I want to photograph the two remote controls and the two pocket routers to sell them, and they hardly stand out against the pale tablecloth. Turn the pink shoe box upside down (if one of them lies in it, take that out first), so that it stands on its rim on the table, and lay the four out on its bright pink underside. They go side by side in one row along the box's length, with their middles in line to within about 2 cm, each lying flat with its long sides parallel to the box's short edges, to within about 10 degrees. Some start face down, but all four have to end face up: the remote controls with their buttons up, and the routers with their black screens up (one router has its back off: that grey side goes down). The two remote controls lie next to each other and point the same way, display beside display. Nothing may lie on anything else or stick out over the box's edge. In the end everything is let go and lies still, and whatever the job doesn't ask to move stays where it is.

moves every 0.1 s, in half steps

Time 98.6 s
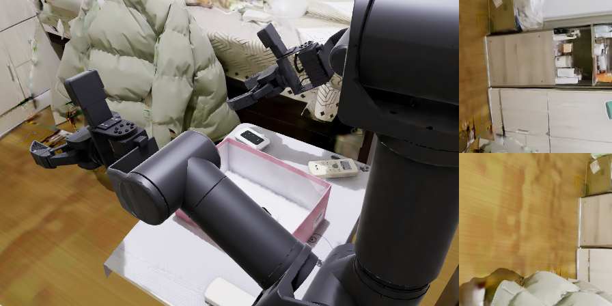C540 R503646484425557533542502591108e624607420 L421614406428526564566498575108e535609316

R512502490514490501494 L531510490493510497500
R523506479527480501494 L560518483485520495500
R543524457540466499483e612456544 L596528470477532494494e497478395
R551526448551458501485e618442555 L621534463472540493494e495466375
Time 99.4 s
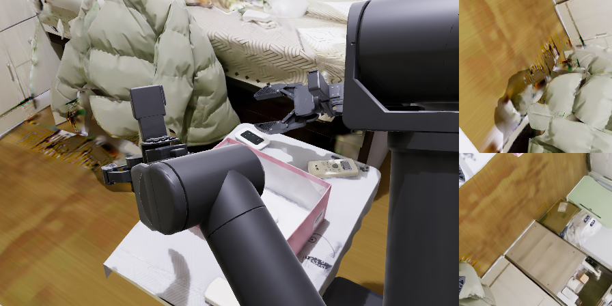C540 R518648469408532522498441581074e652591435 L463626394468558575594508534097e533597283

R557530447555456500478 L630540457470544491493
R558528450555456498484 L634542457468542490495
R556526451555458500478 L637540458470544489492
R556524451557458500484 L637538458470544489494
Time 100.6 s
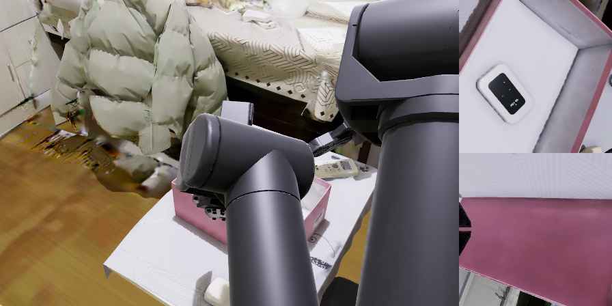C540 R549659441411534470482412456002e659571457 L505639381509582556599500485086e519580269

R520506478514486499500
R507502493
hold
hold
L500504512498514502500
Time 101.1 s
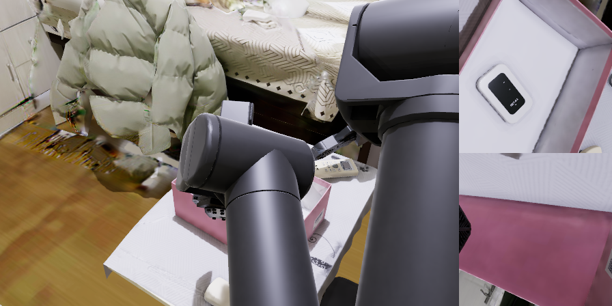C540 R551659439412535468483414452000e659569457 L505639381510582556599500483086e517580270

L502508524496530503500
L500516541495548505500
L499518551493560505500
L500520555491566508500
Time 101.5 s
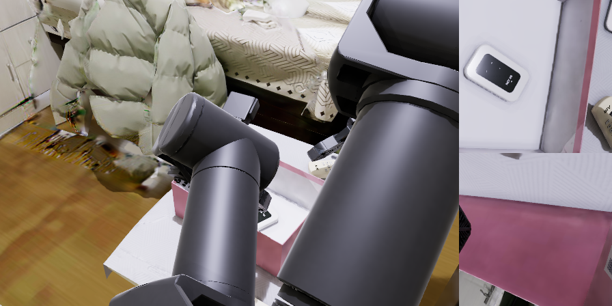C540 R551659439412535468483414452000e659569457 L507642389527585545585500448086e501578280

L497518558493566507500
L502524557493560507500
L502530553493554507500
L514544544496536503500
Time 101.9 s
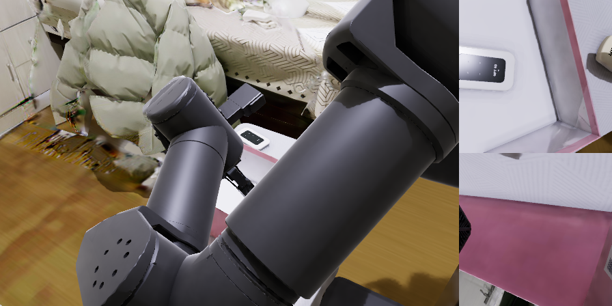C540 R551659439412535468483414452000e659569457 L509647399539588527557500418086e491580298

L519560535498518502500
L526560522498508500500
L523548516
L514528508
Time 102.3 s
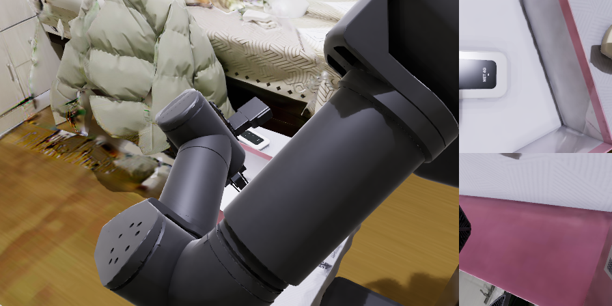C540 R551659439412535468483414452000e659569457 L512657404540589524552500415086e492584305

L508512500
hold
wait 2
L510522508
L517544513
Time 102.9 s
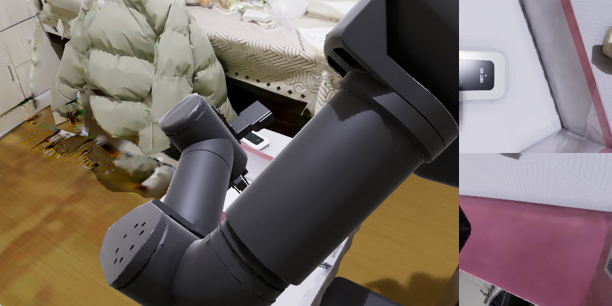C540 R551659439412535468483414452000e659569457 L514661405539589525552501415086e493586306

L532568518500500498494
L539584521500498498494
L538574517498500498494
L530560511
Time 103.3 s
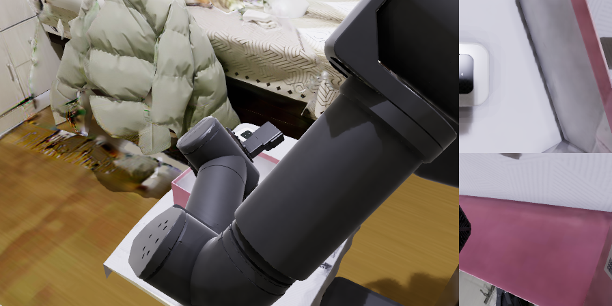C540 R551659439412535468483414452000e659569457 L520675409540588525553500415081e497592312

L516538511
L513526504
L507512503500500500460
L504506501500500500460
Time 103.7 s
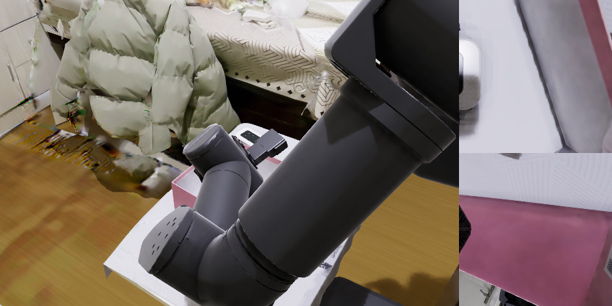C540 R551659439412535468483414452000e659569457 L522679410540588524552500415072e499594314

L502502502502500500465
L502500500500500498480
L500500498500500498480
L500502500500500500480
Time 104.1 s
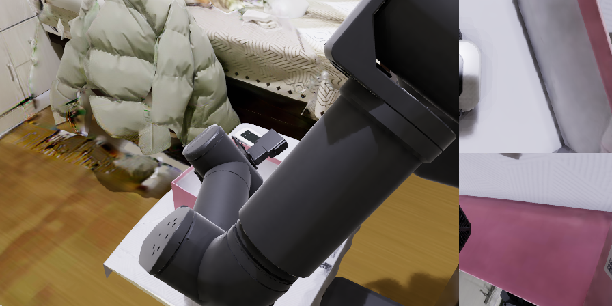C540 R551659439412535468483414452000e659569457 L522679410540588525552500415058e499594314

hold
hold
L498482500
L498462500
L496426501500494500490
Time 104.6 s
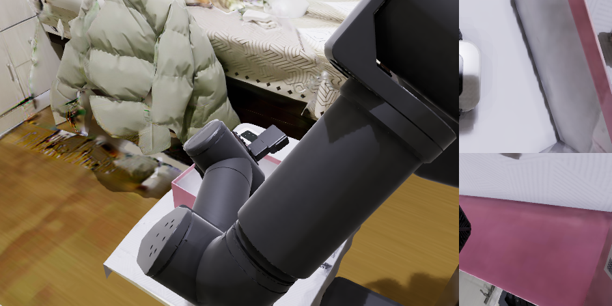C540 R551659439412535468483414452000e659569457 L522675409540589524553499415058e498593312

L488402502502488500490
L482382499504478499490
L475372495502470500490
L471374489502468500490
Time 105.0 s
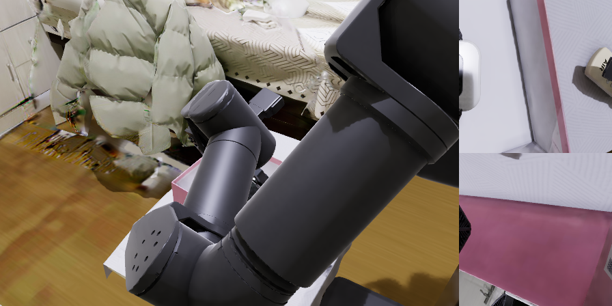C540 R551659439412535468483414452000e659569457 L518655408536589530566499425058e496590307

L465384488502468500490
L447406479502468500490
L432422474504468501490
L411452462502466502490
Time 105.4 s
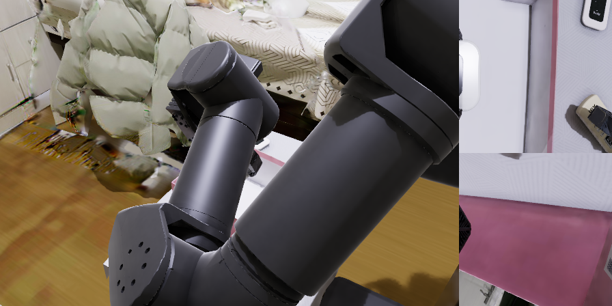C540 R551659439412535468483414452000e659569457 L505635403526588539583500445058e494586301

L402470455500466500490
L395496452500464500490
L393514453500464500490
L410542456500464498490
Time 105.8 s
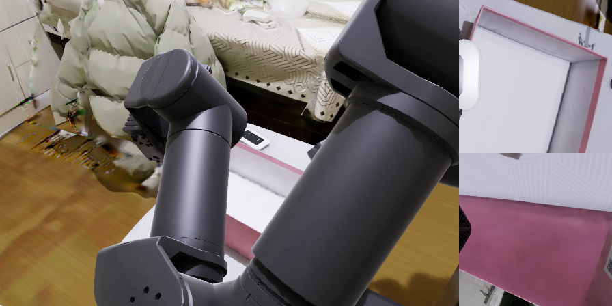C540 R551659439412535468483414452000e659569457 L484635394515588545595500468058e498585292

L422558464500464500490
L448586471500466498490
L461604477500466498490
L476622480499466496490
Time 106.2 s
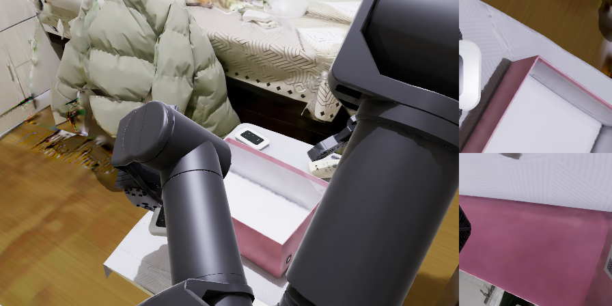C540 R551659439412535468483414452000e659569457 L472653389502588547600502492058e508592290

L481628483499464496490
L489606486499472496490
L492582489500478498490
L491558496500488500490
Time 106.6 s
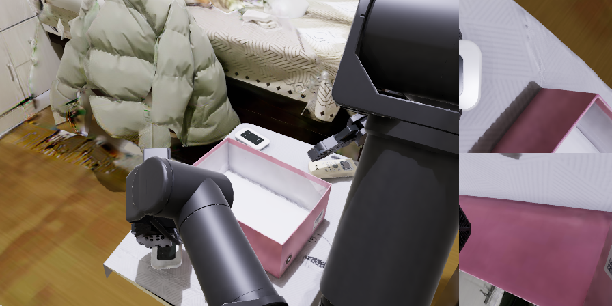C540 R551659439412535468483414452000e659569457 L469672387494588547599501511058e519599294

L502546498
L500532500
L504528501
L502520502
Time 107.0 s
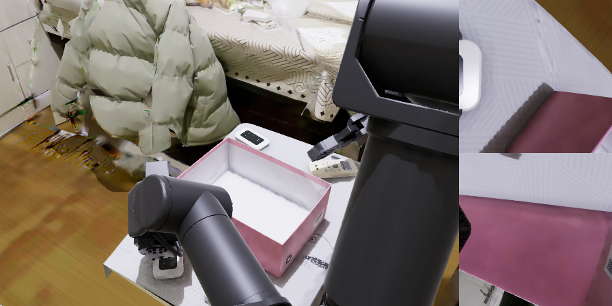C540 R551659439412535468483414452000e659569457 L469678387494588547599501511058e521600295

L502514500
L500506500
hold
hold
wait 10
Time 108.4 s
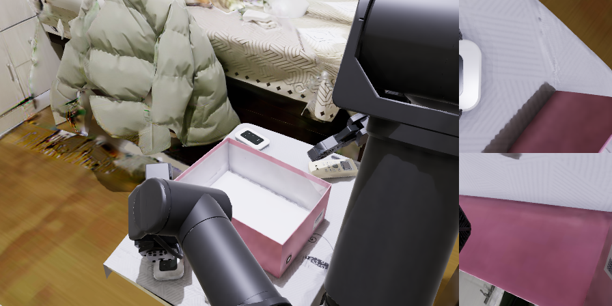C540 R551659439412535468483414452000e659569457 L469680387494588547599501511058e521600296

L502502500500500498516
L502502500500500498516
L502502500500500498513
L500500502500500500506
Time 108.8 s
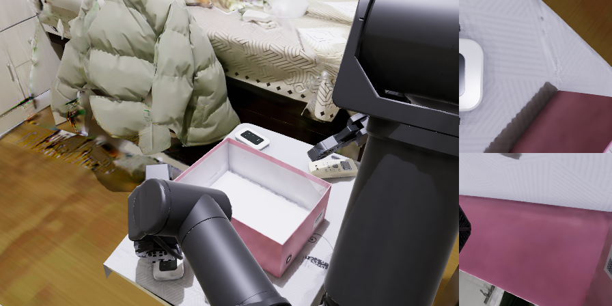C540 R551659439412535468483414452000e659569457 L469680387495588546599500511072e521600295

L500486502
L500472502
L498446502508508509500
L496430503514516518500
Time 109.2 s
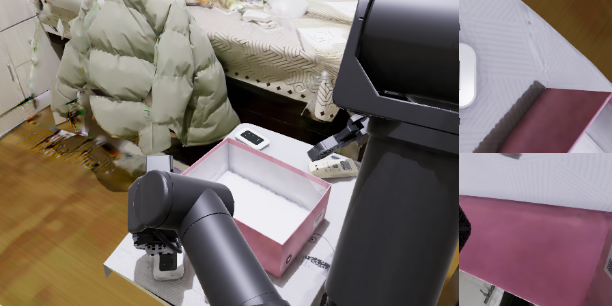C540 R551659439412535468483414452000e659569457 L469673387493587549600504508072e521598291

L524444485522530530487
L548462473528540540487
L572486450525540538473
L576490449526540540479
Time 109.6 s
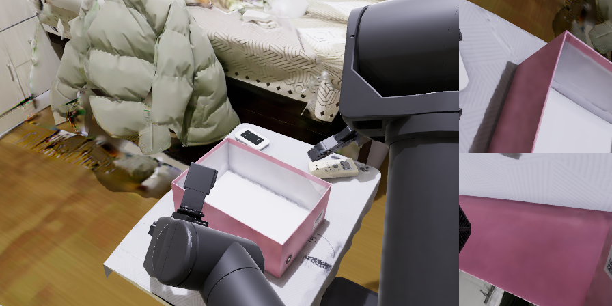C540 R551659439412535468483414452000e659569457 L477663384485570570593535485052e528587272

L579494444526542540469
L579496443523540538478
L575496445523540538470
L574494450525542538479
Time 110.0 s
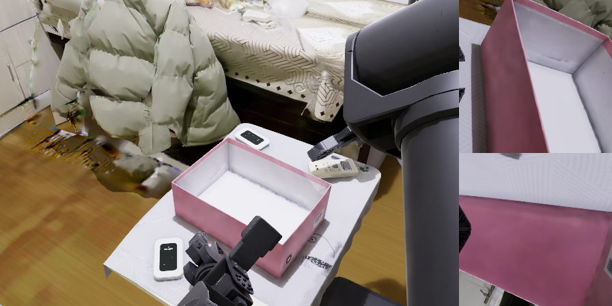C540 R551659439412535468483414452000e659569457 L490660376489552585573562471024e530576262

L559498456520534531476
L544500465515524524485
L523498483508512513494
L509502492
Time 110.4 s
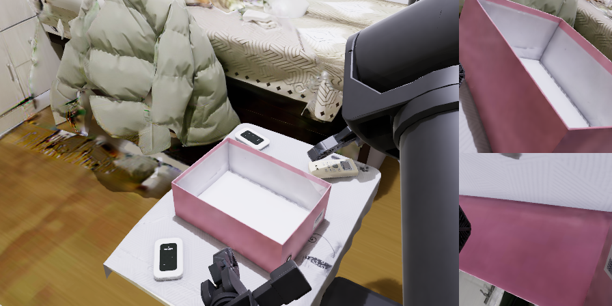C540 R551659439412535468483414452000e659570457 L499659370497540591554578468000e528574261

hold
hold
R483508495 L499510514
R466516490 L496518531
R442524484 L490524557
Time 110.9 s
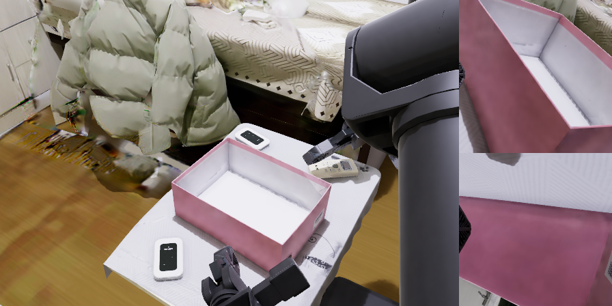C540 R547662437413536467483414452000e657574456 L500662373497541591555577467000e529578264

R429530481 L484530568
R431524480 L488526565
R439518481 L492520556
R456510482 L502510542
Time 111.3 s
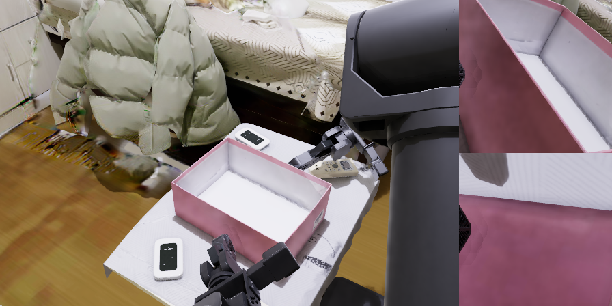C540 R535667433412536468483414452000e651583452 L498667385497540591555577468000e530587271

R470504479 L508502531
R483502485 L508500521
R487500486 L507496517
R491482485496500499500 L511478514501500494500
